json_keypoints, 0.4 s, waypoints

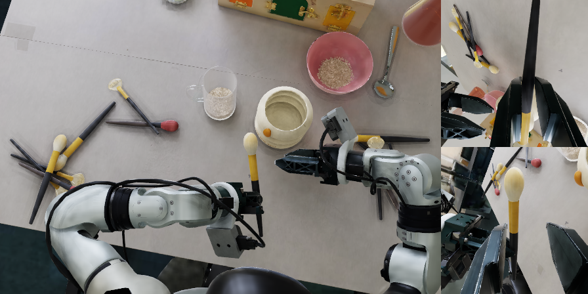R 289 -11 152, -4 90 -43, 46 -37 -81, 35. L 215 25 116, 29 -54 -79, -13 80 -59, 12. Camera 91 54 908, 24 6 -97, 25 -97 0
{"right": {"points": [294.1, -118.7, 203.7, 276.2, -0.6, 174.0, 301.8, -20.8, 129.6]}, "left": {"points": [180.0, 89.2, 210.7, 213.1, 37.7, 106.2, 217.1, 12.1, 125.0]}}

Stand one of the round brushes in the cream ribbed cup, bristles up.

{"right": {"points": [294.7, -119.2, 204.1, 277.5, -1.1, 174.3, 302.4, -20.8, 130.7]}, "left": {"points": [186.5, 76.9, 212.3, 222.5, 21.2, 111.7, 224.1, 4.9, 123.3]}}
